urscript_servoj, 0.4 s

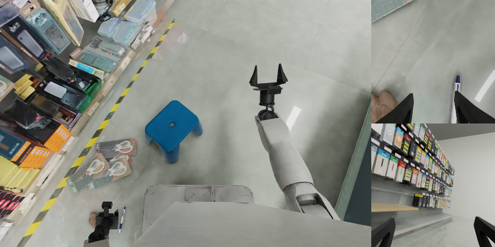R joints -3 -13 8 66 0 54 -8, 642 -272 526, 84 8 54, 0 -99 14, 89. L joints -37 2 25 -66 -12 1 19, 50 445 89, 44 8 -89, 0 -100 -10, 45. Torso joints -614. Base. Camera 164 61 1156, 34 0 -94, 1 -100 0
servoj([-0.0567, -0.2187, 0.1367, 1.1501, -0.0076, 0.9492, -0.1427]) # right
rq_move(3) # right
servoj([-0.6466, 0.0380, 0.4411, -1.1527, -0.2049, 0.0103, 0.3335]) # left
rq_move(126) # left
set_torso([-0.614])
set_base([0.000, 0.000, 0.0000])

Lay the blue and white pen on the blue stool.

servoj([-0.6783, 0.0451, 0.4411, -1.0682, -0.2823, -0.0232, 0.4396]) # left
rq_move(128) # left
set_base([0.000, 0.000, -0.0001])
